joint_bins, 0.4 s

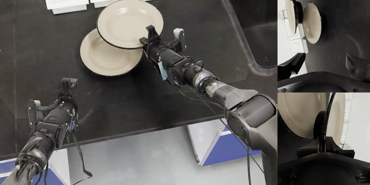R joints 22 127 -89 0 -7 92, 579 -65 138, 85 31 -43, 41 13 90, 6. L joints -18 90 -49 4 3 -94, 406 175 159, 75 -23 -63, -60 18 -78, 88. Camera -60 72 1001, 47 -9 -88, -19 -98 0

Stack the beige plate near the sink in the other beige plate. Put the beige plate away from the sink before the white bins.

144 139 126 129 121 128 0 128 128 128 128 128 128 255
